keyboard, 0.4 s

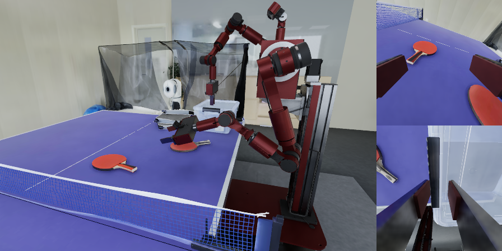R 170 259 1414, 3 100 7, 36 -7 93, 26. L -101 319 905, -88 34 32, 23 -28 93, 92. Camera 482, 0 29 96, 100 0 0

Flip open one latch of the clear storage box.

R> f2 x5
